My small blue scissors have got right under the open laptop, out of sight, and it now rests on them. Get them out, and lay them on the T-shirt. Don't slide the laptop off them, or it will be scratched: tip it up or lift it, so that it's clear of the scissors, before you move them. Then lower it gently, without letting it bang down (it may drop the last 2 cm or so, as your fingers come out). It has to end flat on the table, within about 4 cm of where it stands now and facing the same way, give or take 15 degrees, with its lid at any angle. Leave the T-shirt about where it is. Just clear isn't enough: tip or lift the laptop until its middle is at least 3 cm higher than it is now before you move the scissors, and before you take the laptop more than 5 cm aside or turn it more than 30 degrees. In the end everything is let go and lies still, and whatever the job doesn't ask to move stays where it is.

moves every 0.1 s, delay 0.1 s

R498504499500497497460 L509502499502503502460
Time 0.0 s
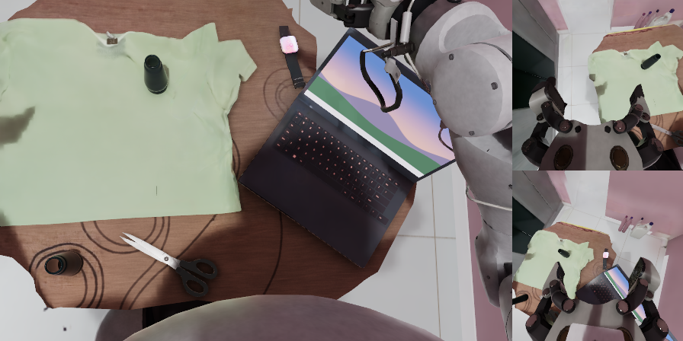C575 R547606334472556578594499534121e611618243 L406638305508558581600499491121e440631193

R497509498501495494460 L519504498504506505460
R496513498500494492466e518486500 L530508495505509506460
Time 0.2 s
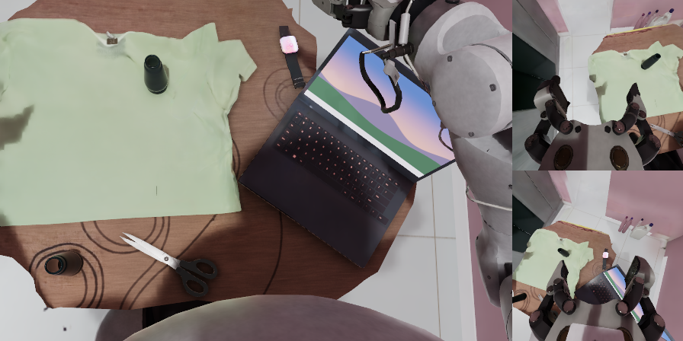C575 R546607334471556578593495538090e612617243 L409638304509556582599503487090e442631190

R497515497499493491485e521482502 L536509494506511507460
R500511498500494492495 L531508494504509506460e498496471
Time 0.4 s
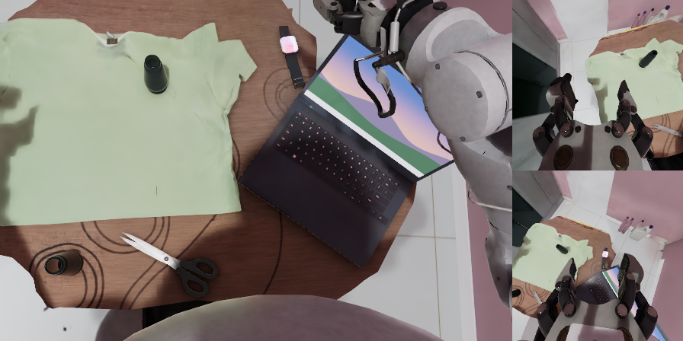C575 R545610333471559576590490542076e615615243 L415639304513553584597509480064e444630186

R499512497500494492500 L531509494504509506468e492493469
R497515495499492491500 L533511492506511509484
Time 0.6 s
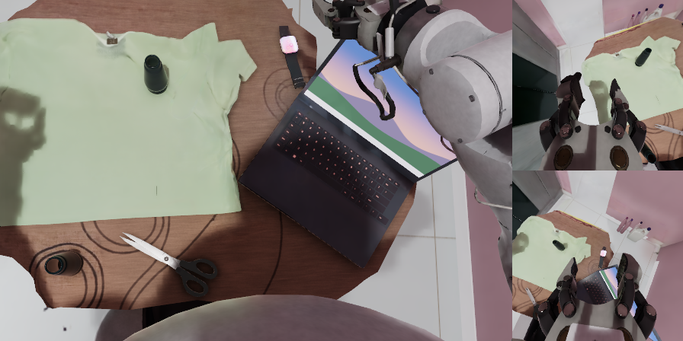C575 R545611333471559575588487545076e617613243 L420640303514551585596512476043e444630182

R498514496499493491500e515482504 L531512492505510507495
R499514496498493491500e516479506 L531512492504509506500e490491476
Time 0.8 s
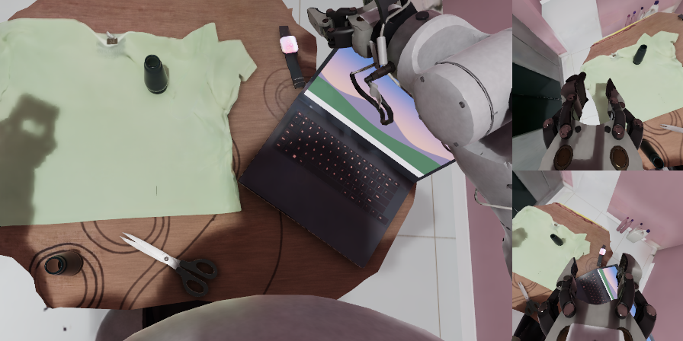C575 R543615331470562572584481551076e619610244 L427643301518548586593521469033e443628175

R501515495498491489500 L534511493506511507500e484489475
R501513496499492491500 L531512492504510507500
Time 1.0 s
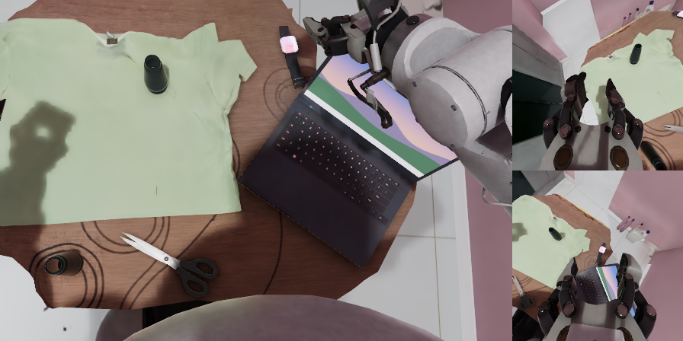C575 R543618330470565569578476557076e622608245 L434644301522544587589528463033e441626171

R501514495499492491500 L530513492504509507500
R501515493498491490500e510485504 L533512492506511508500
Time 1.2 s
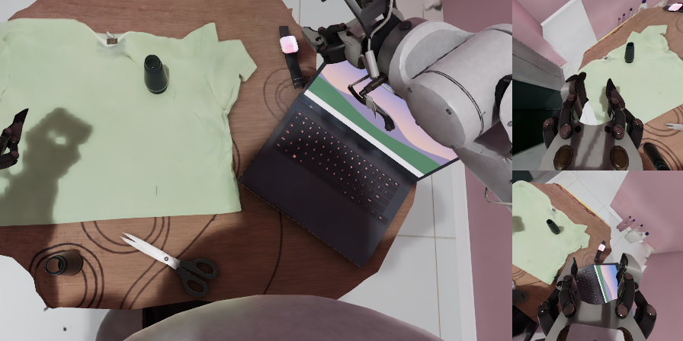C575 R543621329470568567573472562076e623606245 L439646299525542587585534459033e439625167

R501513494498492492500e510484504 L530513491504510506500e486491488
R503513495498491492500 L529514491504510506500e485492490
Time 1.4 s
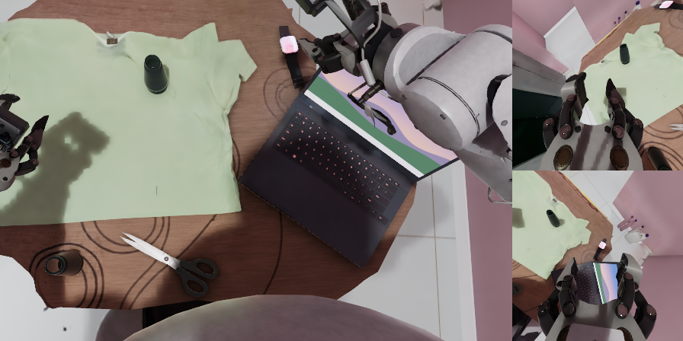C575 R543623328469570565569469566076e624604245 L444647298528540587581538456033e438623165

R503515493497490491500 L532515491506511508500
R504513494498492492500 L529514491504509507500
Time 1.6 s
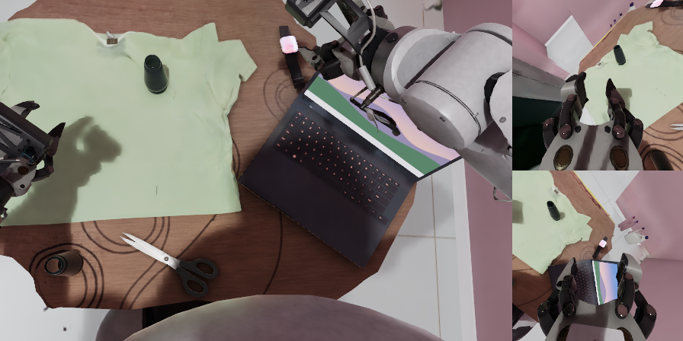C575 R543627326469574560560466572076e626601246 L451650297533537587574547451033e435622163

R504513493497491493500e508487502 L530514491504509506500
R505515491496490492500e509485502 L532514492506511507500
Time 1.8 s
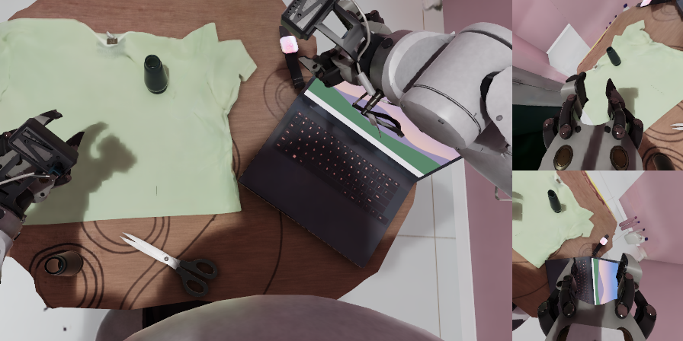C575 R543628324469575558555465576076e626600246 L455652296536537586570550449033e433621162

R507512493497492492500 L529515491504510507500
R506511491497491493500 L528514491504510507500
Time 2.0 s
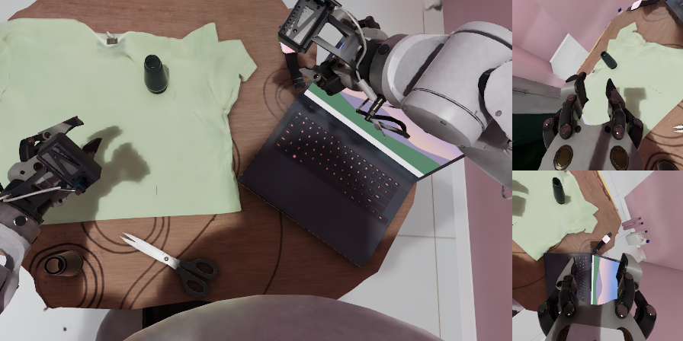C575 R544631322469579554548464580076e628597246 L461655294540535585563556447033e432620162

R507513489496490493500 L531514492506511507500
R508511491496492494500 L528514492505509506500
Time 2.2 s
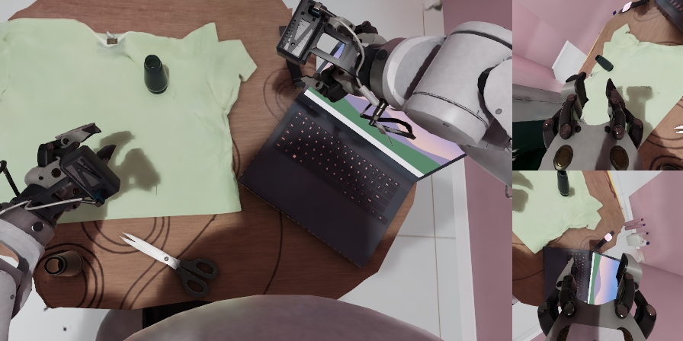C575 R545634319469582548538464585076e629596246 L468658292545534583555563444033e430620163

R509511489495492495500 L528514492505509507500
R510511487494490494500 L531515491506511508500
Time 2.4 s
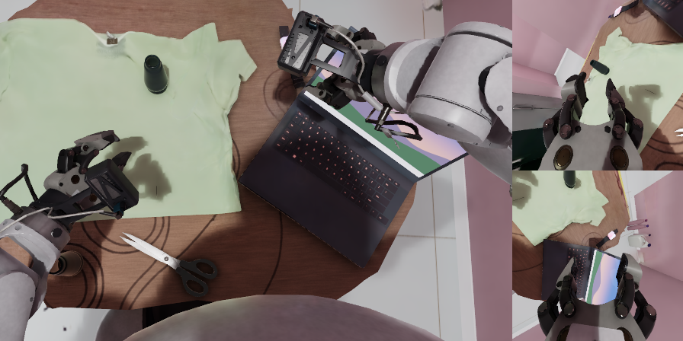C575 R546636317469585543531466589076e630594246 L474661291548533581548568444033e429620164

R510510489495492495500e507485500 L528514492505510506500
R511509488495493495500e508484499 L527514492505509506500
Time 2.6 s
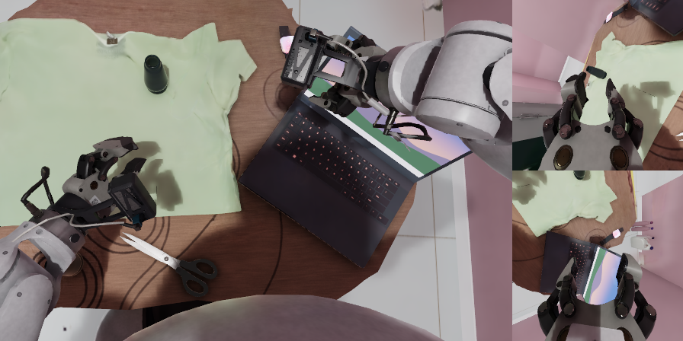C575 R547639314469587538524469592076e631592246 L480664289553532579540572443033e428620165

R514509485494491494500 L530516492506510508500
R512507488495492495500 L527515492505510507500
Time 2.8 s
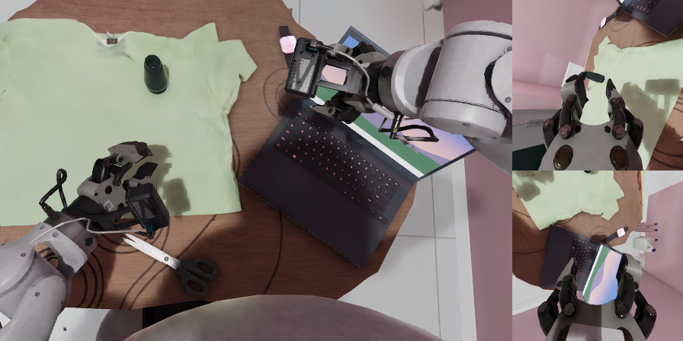C575 R549640312470589533519471594076e632590245 L484666288555532577535576444033e428621167

R513507488495493496500 L527514492505510507500
R514507484493492496500 L529516492506511508500
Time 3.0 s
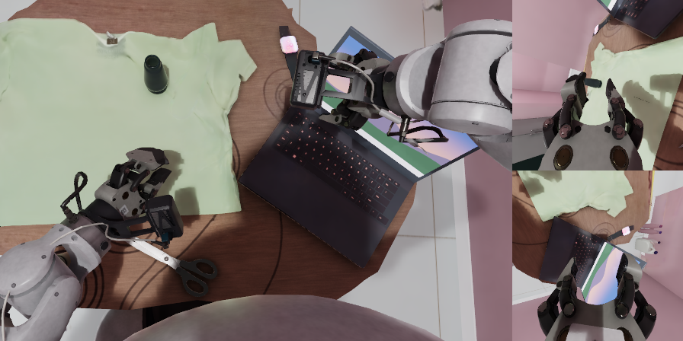C575 R551641309471591528512474596076e633588245 L489669287558532575527579445033e427622169

R514506486494494496500 L527515492505509506500
R514505485494494496500 L527515493506509506500
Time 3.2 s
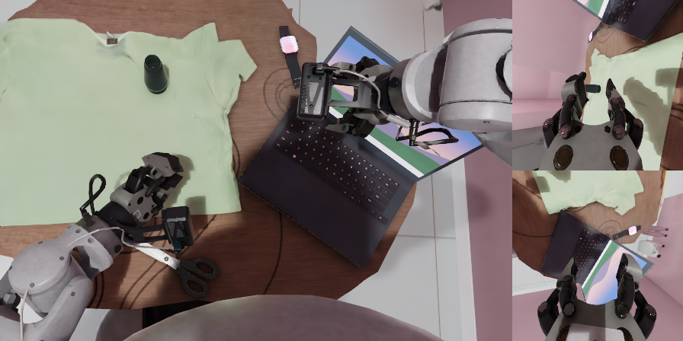C575 R553643305471593522506479598076e634586244 L495672285562532572518583447033e427623171

R515505482493493497500 L530517492506511507500
R514505485494494497500 L526515493505509506500
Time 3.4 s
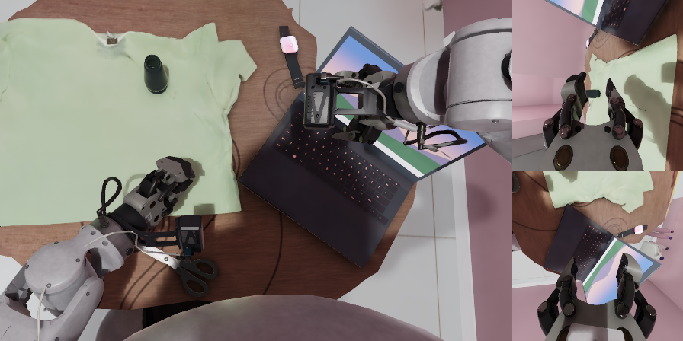C575 R556644301472595514499485599076e635583243 L501676283566533568508586450033e428624174

R515505484494495496500 L526514494506509506500
R516504480493494497500 L530518492506511508500e496505523
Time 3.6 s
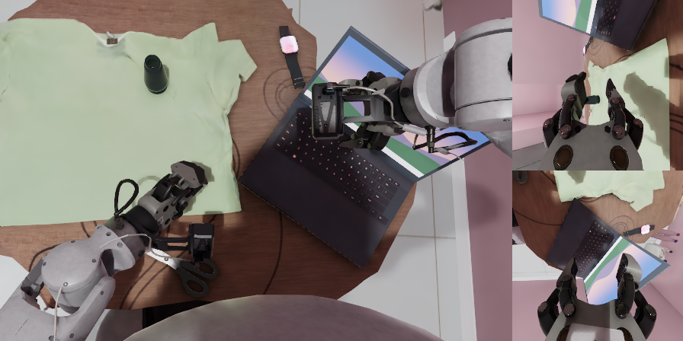C575 R558644299474596511496488599076e636581242 L505678282568533566503588453033e428625176

R514503483494495497500 L527516493505509507500e493503524
R514503483494496497500 L525517494506510507500
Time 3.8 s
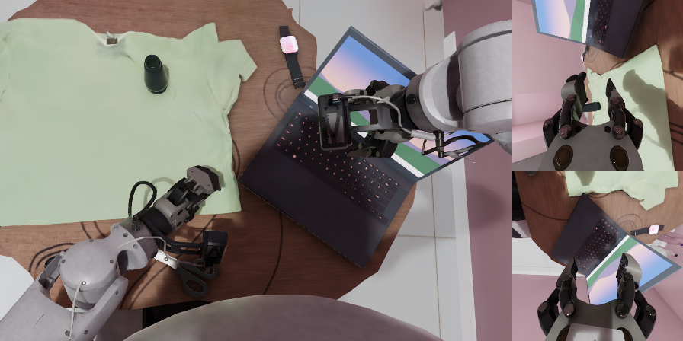C575 R561645295475597505491493599076e637579241 L511682281571534562495590457033e428626180

R513502480493496497500 L527520493506511508500
R513501482493497497500 L525517494505509507500
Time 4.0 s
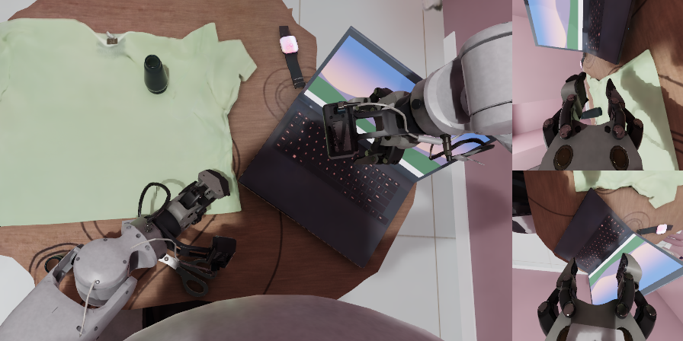C575 R564645290477597498488499599076e638577240 L517687279573536558485591463033e429627185

R511501485495497497500 L523515495505508506500e498502528
R509501487496497498500 L520516496505508505500e495500532
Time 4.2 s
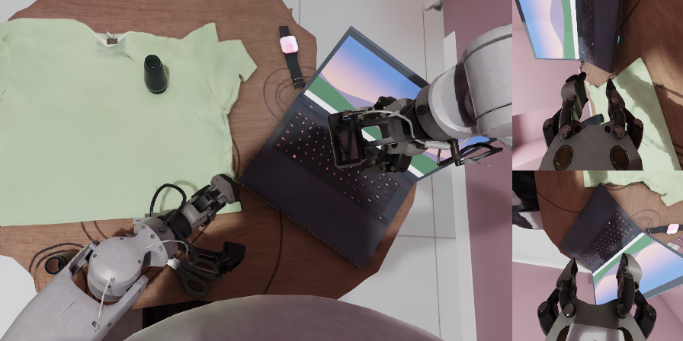C575 R565645288478598495486502599076e638575240 L521689278575536556481592466033e429628188

R508500488496498498500 L517515496505509506500
R507500490496498498500 L514513497503506505500
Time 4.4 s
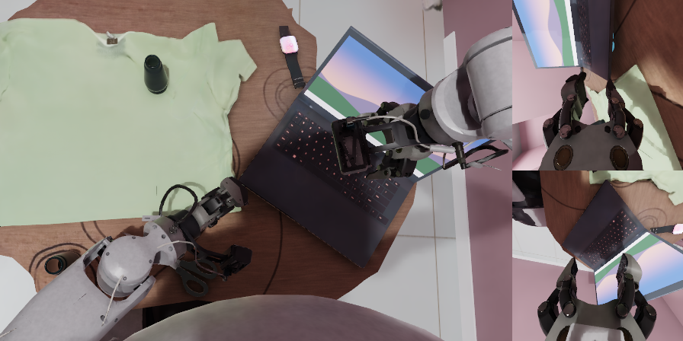C575 R567645285480598492485505599076e639574239 L524692277576537553475592470033e429628194

R505500494 L511506499502504502500
R504500496498499499500 L508506499502503502500e496498520
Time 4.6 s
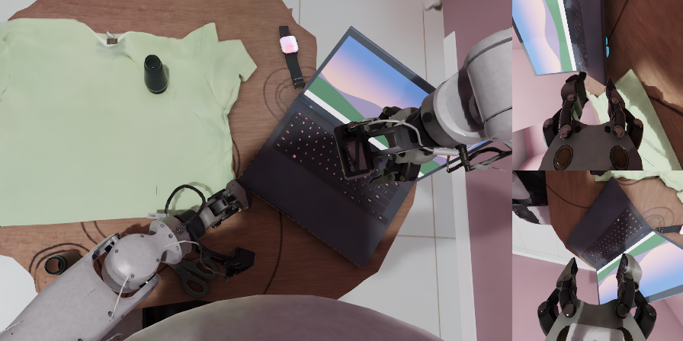C575 R568645284481598489483508598076e639573239 L527694277577539550472592473033e430628197

R504500495 L507507500502503502500e494496524
R503500496 L506507498502504503500
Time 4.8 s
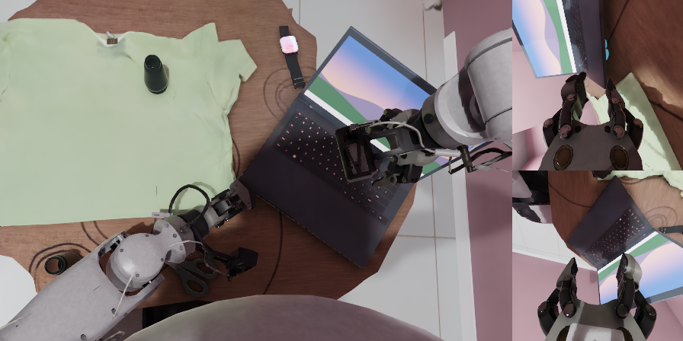C575 R569645283481597488483509598076e639573239 L529695277578539550471592474033e429628200

R504500496499499499500 L504507499502503503500
R504500495498499499500 L506505499502502502500
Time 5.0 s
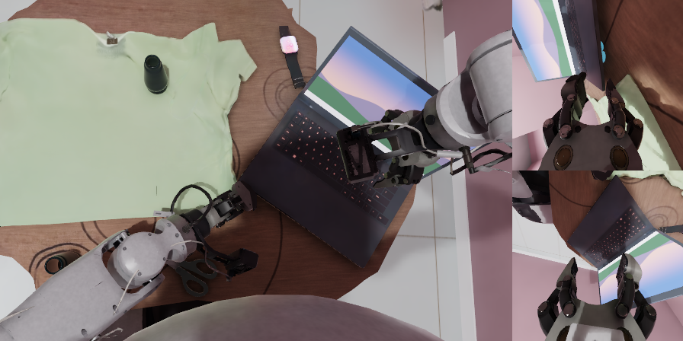C575 R569645282482598487482510598076e639572238 L529697277578540548467592477033e429627203

R503500495 L506504500501502501500e498497518
R503500496498499499500 L506504500501502501500e497495522
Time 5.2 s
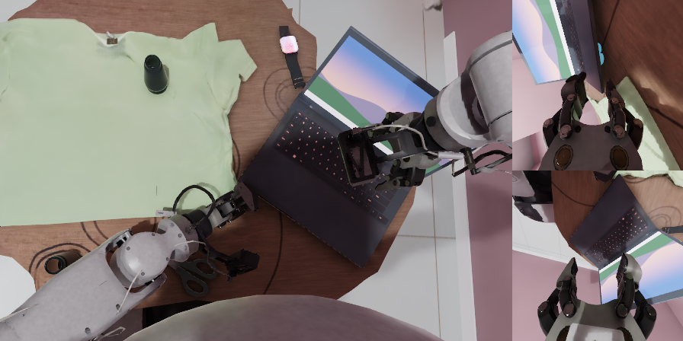C575 R570645281482597486482511598076e639572238 L530698276578540548467592477033e430627205

R503501497 L503504500502503502500
L501503499
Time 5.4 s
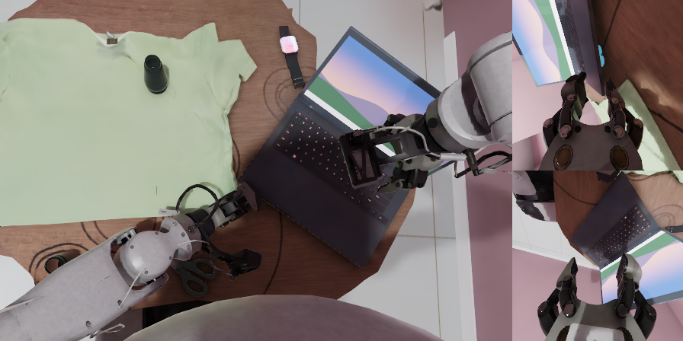C575 R570645280483597485481512598076e639571238 L531698277578540547466592479033e429627209

hold
hold
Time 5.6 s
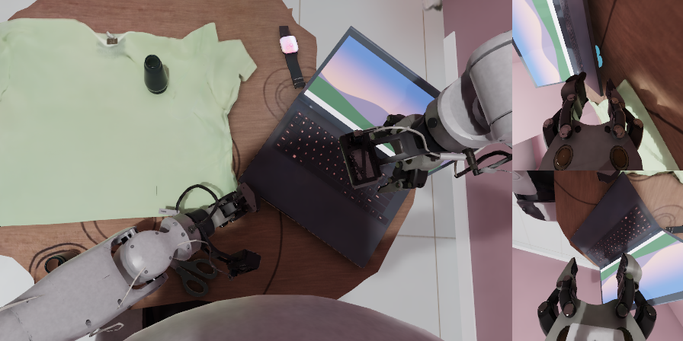C575 R570645280483597484481512597076e639572238 L531699276579540547465591479033e430627210

hold
L509504502
L517509504
L521508506
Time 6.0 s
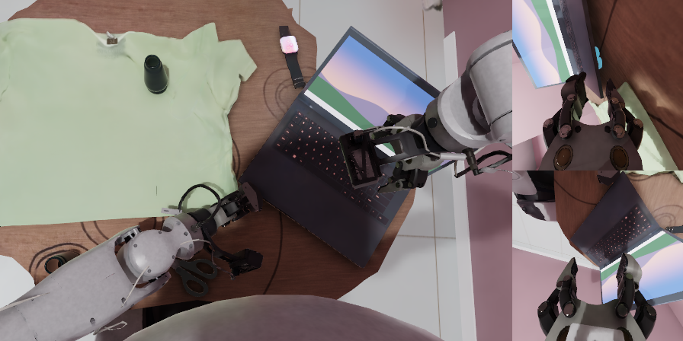C575 R570645280483597484481512597076e639572238 L535700277579540547465592480033e433627211

L518507509e518500518
L515504509e514498518
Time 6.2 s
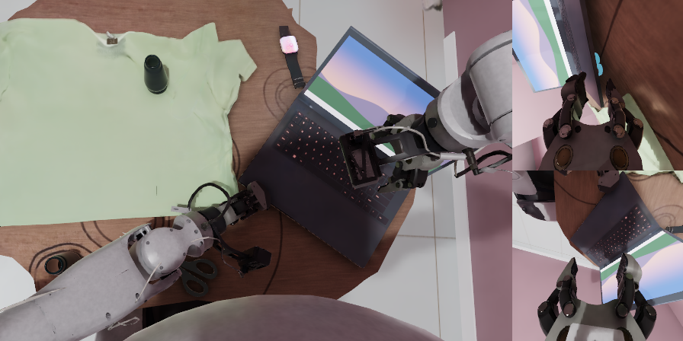C575 R570645280483597484481512597076e639572238 L538702278579540547466592479033e436628212

L512503508
L508501505
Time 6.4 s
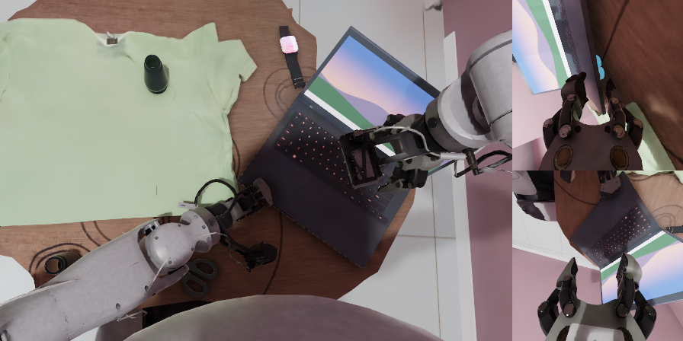C575 R570645280483597484481512597076e639572238 L541702280579540547465592479033e439627216

L505501504
L503496502
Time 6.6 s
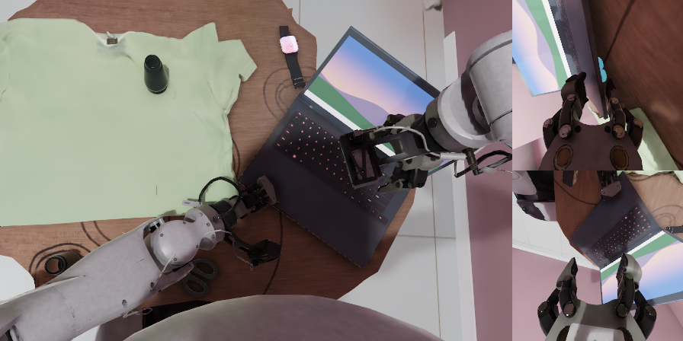C575 R570645280483597484481512597076e639572238 L542703281579540547465591480033e440627217

L503490501498501499500
L502485501497501498500e489495509
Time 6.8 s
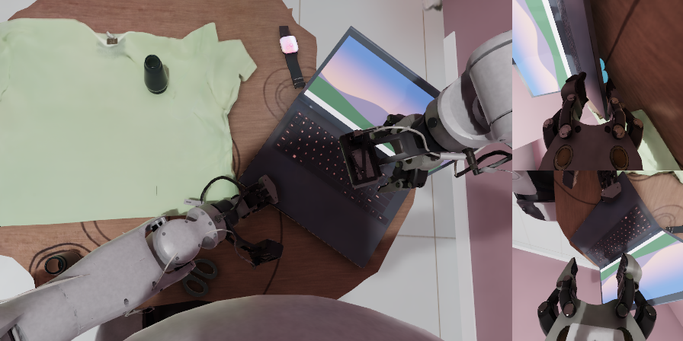C575 R570645280483597484481512597076e639572238 L543701281579541546465591479033e440627218

L501482502498502497500e487494509
L502478503498503497500
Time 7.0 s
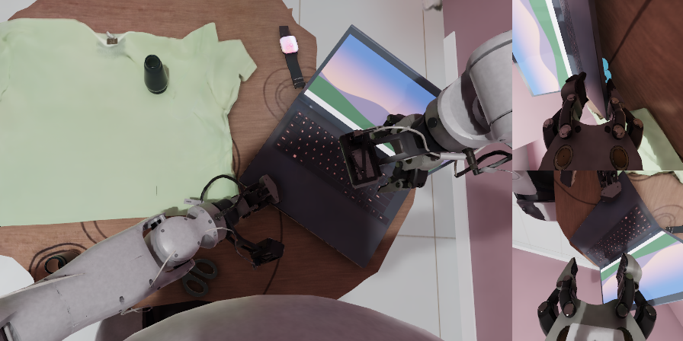C575 R570645280483597484481512597076e639572238 L543699281580541544466591477033e437626219

L503476504497503496500
L505473505496503494500
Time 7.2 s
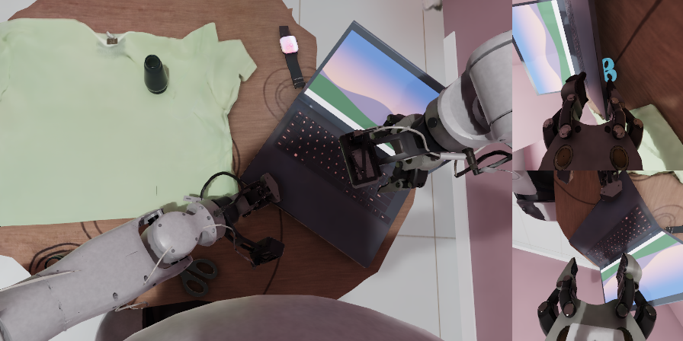C575 R570645280483597484481512597076e639572238 L543695281582541541467591475033e435625220

L506471507495504494500
L507469508494504494500
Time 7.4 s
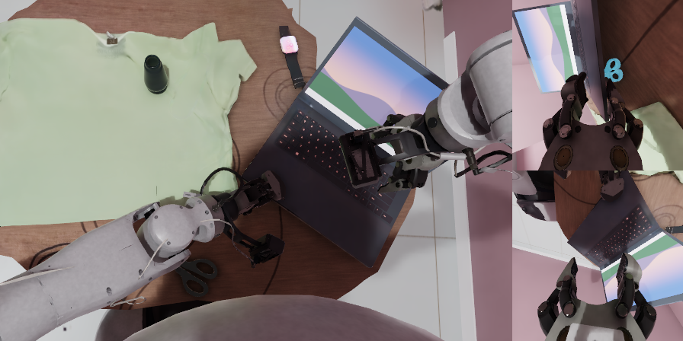C575 R570645280483597484481512597076e639572238 L543693281583540537469591472033e434624221

L508467510493503494500
L509468511492503494500
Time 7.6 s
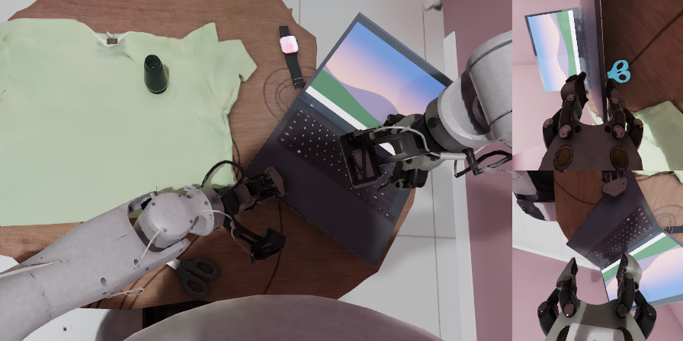C575 R570645280483597484481512597076e639572238 L544687282586540531471590466034e432623223

L510469512492504495500
L510471512493504498500
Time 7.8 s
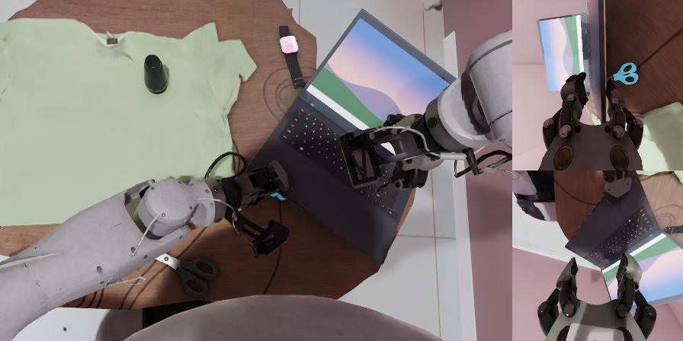C575 R570645280483597484481512597076e639572238 L545684283588540527472588462034e432622224

L512470513494504499500
L512471513494504499500
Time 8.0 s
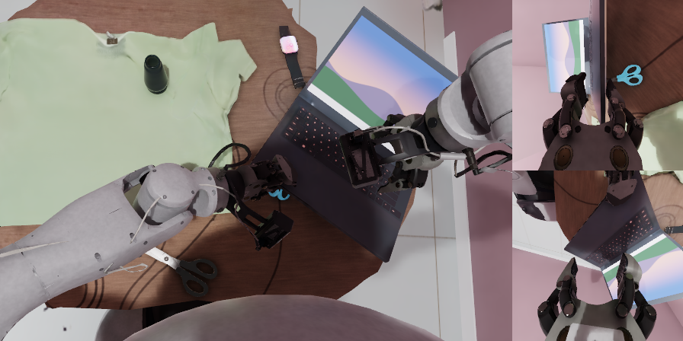C575 R570645280483597484481512597076e639572238 L546680284588542522470585457034e432621227

L511475513494503500500
L510479512495503500500
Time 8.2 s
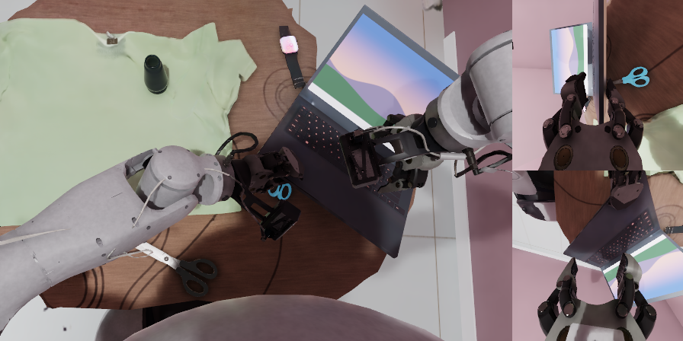C575 R570645280483597484481512597076e639572238 L548676286588543517468583454034e433620230

L509481511495503500500
L507486509496502500500
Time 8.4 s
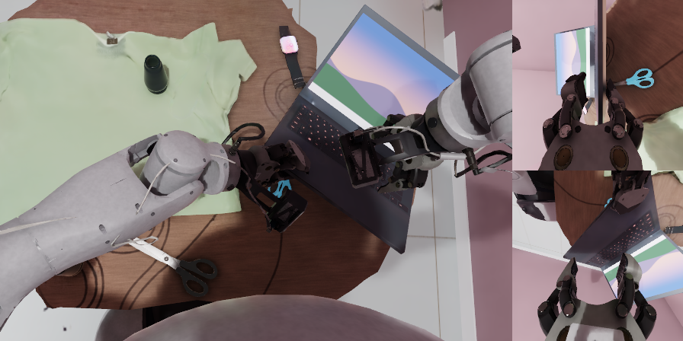C575 R570645280483597484481512597076e639572238 L550672288588545513467581451034e434618233

L506488508497501500500
L504492505
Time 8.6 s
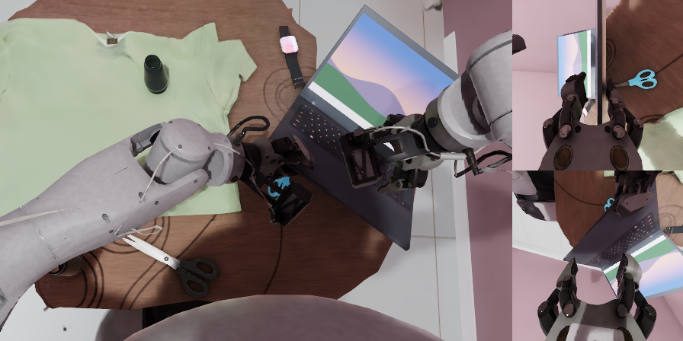C575 R570645280483597484481512597076e639572238 L551670289588546511465579449034e436617235

L503494504
L501496503
